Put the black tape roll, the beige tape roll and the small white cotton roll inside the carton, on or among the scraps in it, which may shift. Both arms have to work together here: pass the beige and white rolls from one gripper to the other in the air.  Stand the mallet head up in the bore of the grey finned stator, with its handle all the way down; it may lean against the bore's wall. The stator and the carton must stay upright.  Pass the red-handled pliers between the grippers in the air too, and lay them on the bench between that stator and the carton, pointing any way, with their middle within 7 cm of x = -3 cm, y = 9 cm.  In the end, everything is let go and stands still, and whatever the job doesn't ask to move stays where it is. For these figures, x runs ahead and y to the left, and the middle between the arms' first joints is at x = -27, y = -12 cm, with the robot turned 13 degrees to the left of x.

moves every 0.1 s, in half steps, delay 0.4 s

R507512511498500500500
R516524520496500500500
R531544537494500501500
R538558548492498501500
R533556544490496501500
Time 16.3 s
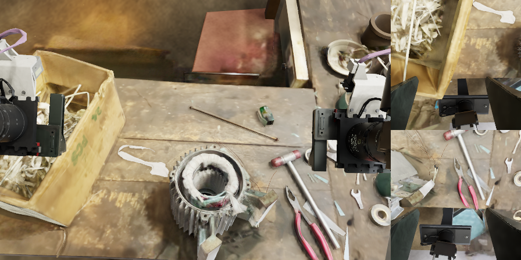C560 R569635312499588547600501500087 L435633316503587549600500495087

R531556545492496503493
R534556546496494502493
R536558546496494502495
R536564546495494505493
R536566548496492504493
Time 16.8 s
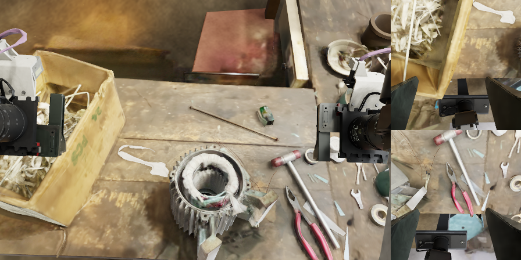C560 R576644319500590543600501498086 L435633316503587549600500495087

R534564546496492504500
R531564545498492504494
R534564546500492504494
R533564544500492504500
R533566544500490504500
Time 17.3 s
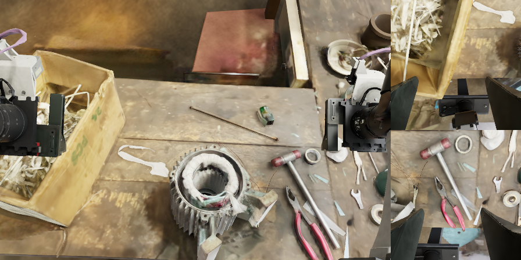C560 R584655329499591541600501499074 L435633316503587549600500495087

R534568546502490504500
R534566546502490504500
R533566544502492504500
R536566548504492504500
R536560550508492501500
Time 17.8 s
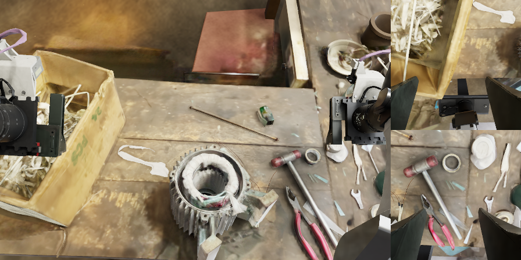C560 R592667339498591542600501502068 L435633316503587549600500495087

R536558546508492501500
R529554541508492501500
R524550533506492501500
R519542528506494501500
R513532521504494502500
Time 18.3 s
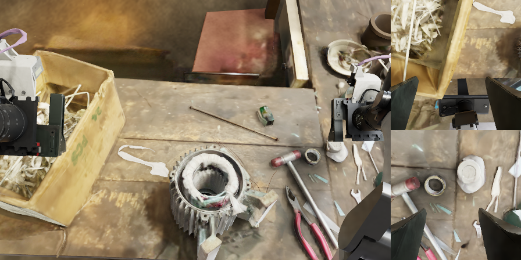C560 R600681348497590544600501504068 L435633316503587549600500495087

R505530511504496502500
R501530508
R498534502
R498534498
R498534498
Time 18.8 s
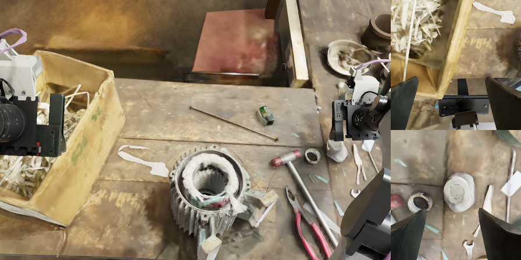C560 R605689354497588547600500507068 L435633316503587549600500495087

R498534498
R498534500
R498530500
R498526498
R498520498
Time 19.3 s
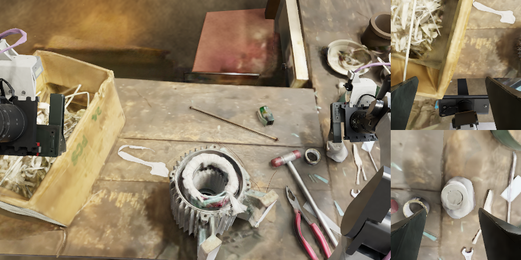C560 R606692355498587548600499507068 L435633316503587549600500495087

R498518498
R498516500
R498516500
R498514498
R498508498
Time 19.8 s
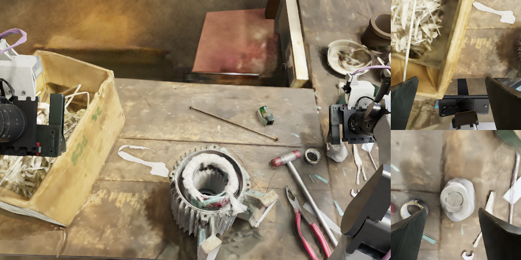C560 R606695355497588548600499507068 L435633316503587549600500495087

hold
hold
hold
hold
R502518504
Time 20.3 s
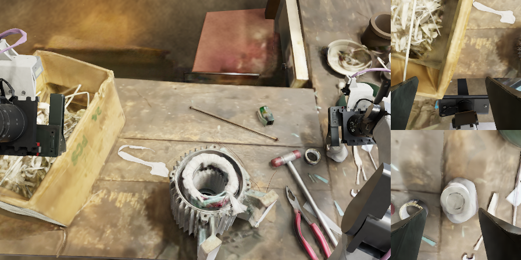C560 R605697354496588548600501508068 L435633316503587549600500495087

R505536505
R502552502
R500560496
R500538496
R500516496
hold
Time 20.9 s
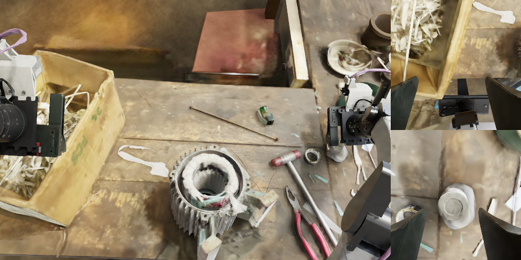C560 R606700356496587549600500508068 L435633316503587549600500495087

hold
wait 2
R500502498498500500489
R500502498500500500489
R500502500500500500485
R498502500500500500491
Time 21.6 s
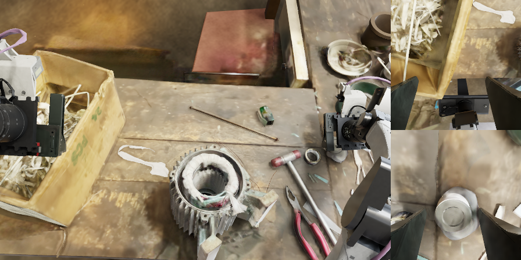C560 R606706355495587548600501508068 L435633316503587549600500495087

R498502500498500500486
R500502498498500500488
R500504498498500500482
R502506496496502498486
R500488496496502498460 L509500505502500498500
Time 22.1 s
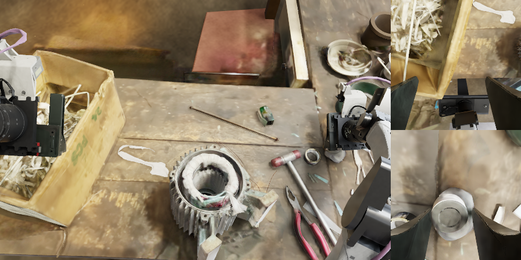C560 R606706356495587549600501508051 L435633316503587549600500495087

R500468496496502498460 L517502508505500495500
R492440501498504502460 L530504515509498491500
R483414510502506504490 L540504515511498487500
R484404522508508503490 L539500509511496487500
R464398533513514507490 L543498509510496485500
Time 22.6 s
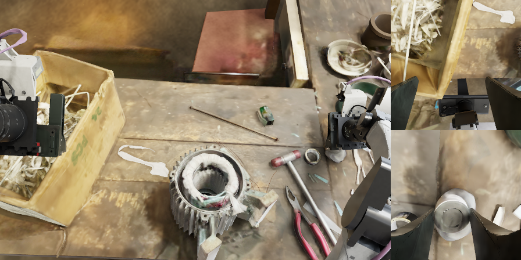C560 R606705355494588548600502509045 L435633316503587550600500495087

R443396533513518511490 L548498512512496482500
R427392529512522515490 L554500516514496480500
R423384531514526514490 L556500515514496478500
R423380531514528516490 L558498513512494478500
R423384529514528516490 L556498514512494478500
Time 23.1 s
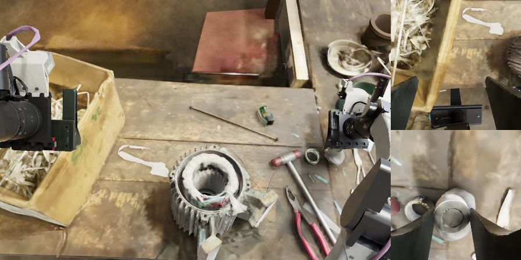C560 R601700352491591539600509504045 L441634321507583556600495495087

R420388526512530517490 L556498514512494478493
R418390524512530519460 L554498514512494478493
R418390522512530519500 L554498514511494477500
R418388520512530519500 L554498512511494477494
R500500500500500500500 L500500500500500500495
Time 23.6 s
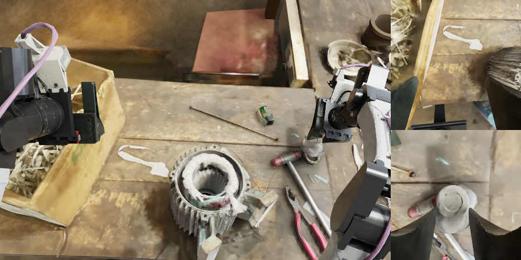C560 R586691353486592537598519489022 L452634326515575564599485495086

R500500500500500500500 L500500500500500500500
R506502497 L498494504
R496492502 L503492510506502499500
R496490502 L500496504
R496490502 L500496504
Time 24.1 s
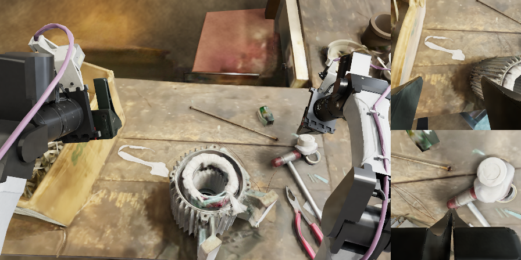C560 R574684354483592535594526477000 L459635329520570568597476495076

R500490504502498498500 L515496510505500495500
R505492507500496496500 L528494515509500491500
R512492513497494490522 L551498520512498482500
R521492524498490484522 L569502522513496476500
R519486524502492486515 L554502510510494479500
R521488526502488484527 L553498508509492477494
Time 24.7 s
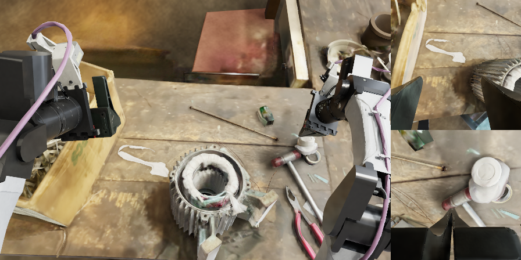C560 R576686353483593533594526476000 L460634331521568571597476494076

R523490525498486482527 L558492515513490474494
R521492528500486482516 L556492514511492477500
R523494527500486480517 L556498514509490475494
R525490525497484478517 L562496517513490470494
R523488525500486480509 L554496512509490475500
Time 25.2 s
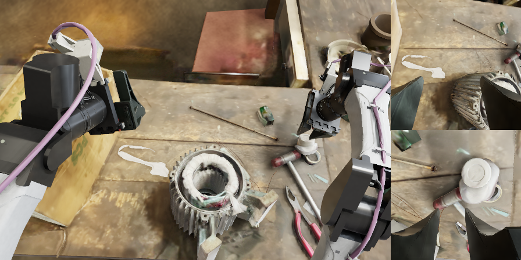C560 R579687354487596526596519478041 L473634337530556577593464489072

R519496522500486482500 L545500507505490477500
R514502518502488484500 L540496511508490479500
R510504517502490486500 L540498511508490479500
R508502517503490488500 L531504508504492483500
R506500517503492490500 L521510508501492488500
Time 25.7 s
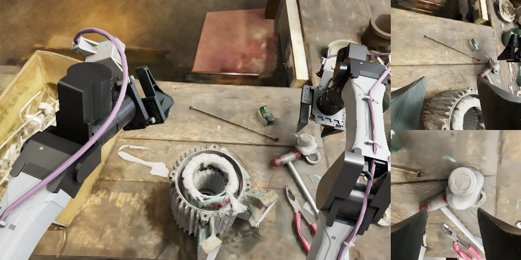C560 R583689356495598520598509484065 L487632341538541583586451485065

R504500520505494493500 L515512508499492490500
R502498518507496495500 L515514508499494492500
R500496518507496495500 L517516508499494494500
R500500514508496497500 L517518508497494494500
R497504510506496497500 L515516508499494494500
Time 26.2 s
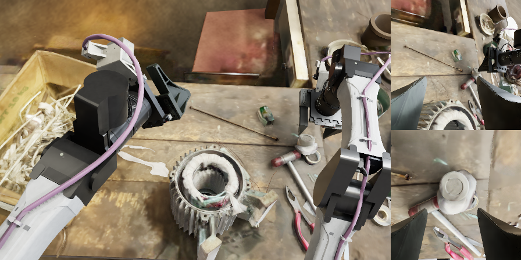C560 R585692356499599516599502489065 L495629343541530586579442483065

R495504507 L513516509499494494500
R497496508504498498500 L511516507498496496500
R497490508506498497500 L507518505
R497486510506498497500 L503518506
R497486510506498497500 L500514504
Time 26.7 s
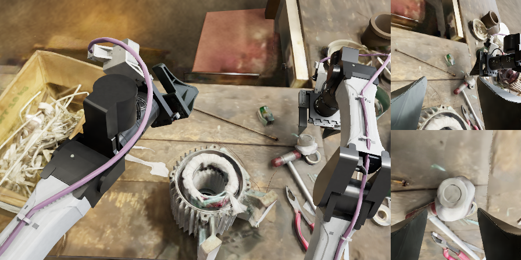C560 R586695357500599517599502489065 L499628344541526588576438482065

R495486511506498497500 L500514504
R497486510506498497500 L500514504
R497486510506498497500 L500514504
R499486510506498497500 L500514502
R501486508 L500510502
R501486506
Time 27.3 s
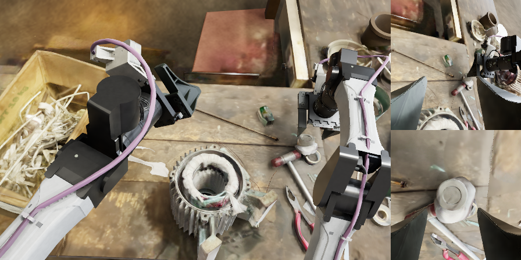C560 R586696357500599516599501489065 L500629344541525588576437483065

R501488506
R501488506
R500488504
R500488504
R500490502
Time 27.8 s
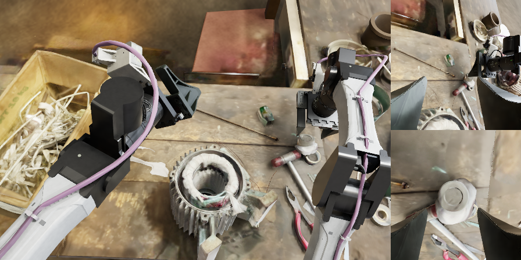C560 R585696358501599517599501490065 L500631344540526588576437484065

R500490502
R500490502
R500492502
R500494500
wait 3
R500504498
R500504498
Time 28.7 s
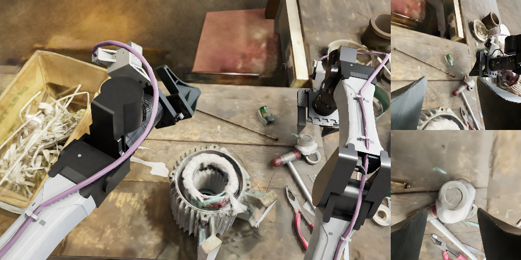C560 R586694359502598519600500490065 L500631344540526588576437484065

R500504498
R500504498
R500516498
R500526496
R497544492
R496556486492500503500
R496552486492500503500
R497548488494500503500
R497538488494500503500
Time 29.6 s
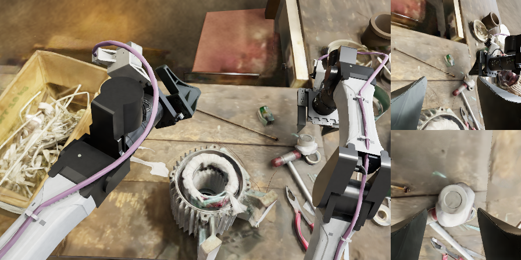C560 R586696360502598521600500490065 L500631344540526588576437484065

R496528486494500503500
R497520490
R497518490
R497514490
R497514490
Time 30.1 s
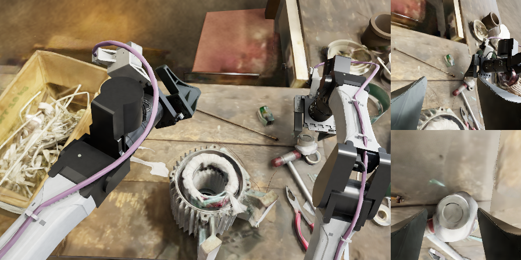C560 R586702359502598520600500490065 L500631344540526588576437484065

R497512492496500500492
R500508496496500500492
R500508498498500500486
R500506500498500500491
R500506498498500500486
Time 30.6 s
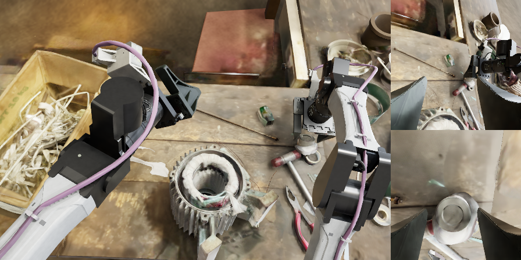C560 R585704358502598519600500490064 L500631344540526588576437484065

R500506500498500500491
R500508500498500500486
R500506500498500500487
R500486500498500500460
R500466500498500500460
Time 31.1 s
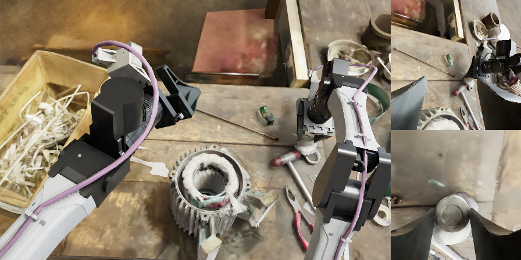C560 R585704358502598519600500490045 L500631344540526588576437484065

R483432506502506504460
R467412510507514507490
R433406512512526517490
R407406513517536522490
R388398509517544528490
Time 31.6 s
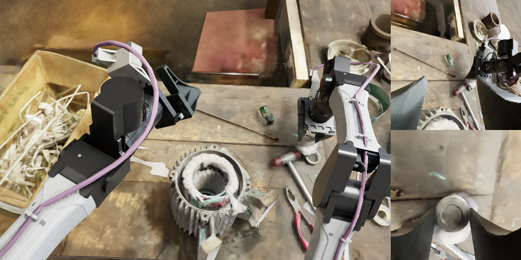C560 R585700357501599517600501490044 L500631344540526588576437484065

R382382506520550530490
R380378504520552532490
R381380502520554534490
R381384496518554534490
R380388492516554534490
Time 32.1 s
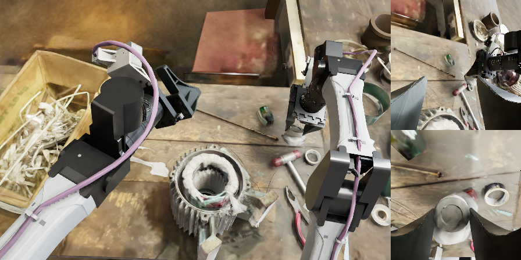C560 R571687357495598519597509477044 L500631344540526588576437484065

R382392490514554537490
R384396490514554537490
R386398489512554537490
R388398489513552539490
R392396491515552539490
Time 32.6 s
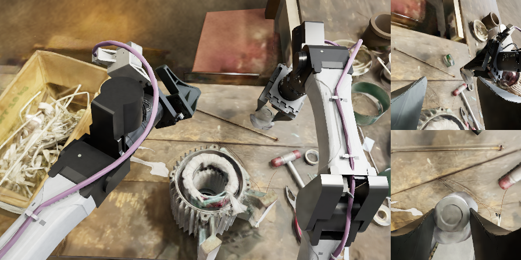C560 R547667358487593533584529453044 L500631344540526588576437484065

R398392490515552539490
R414400488514550535490
R429408494514546531490
R464428500513536521490
R491446505510526513490
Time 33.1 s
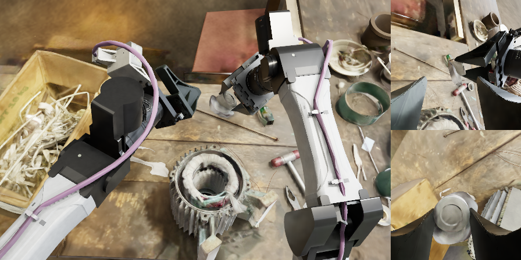C560 R522651355478587544561548437044 L500631344540526588576437484065

R507458507509518509490
R509462507511512505490
R508466503511510505490
R508466503510508503490
R508472499506506503490
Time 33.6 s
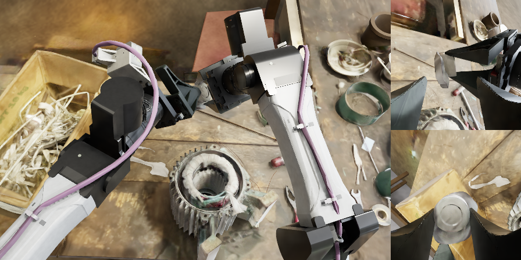C560 R510643354476583551542556429044 L500631344540526588576437484065

R506484499
R504494500
hold
hold
L509506509
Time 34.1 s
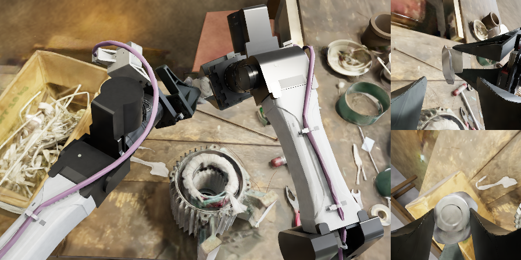C560 R510639354477580555538559429044 L500631344540526588576437484065

L516514520
L531528537
L536534548
L534526546
L525510541
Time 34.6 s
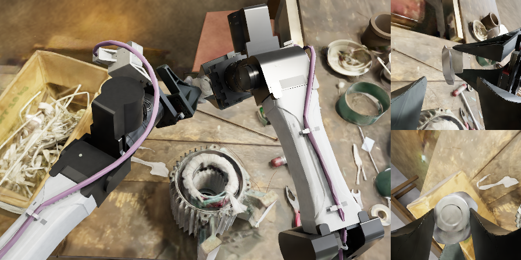C560 R511638354477580555538560429044 L500631345540526588576437484065

R496498500 L515490524504496498500
R494498499 L508484513
R492498499 L505482507504498498483
R492498497 L505482507504498498483
R494500499 L505484507504498498475
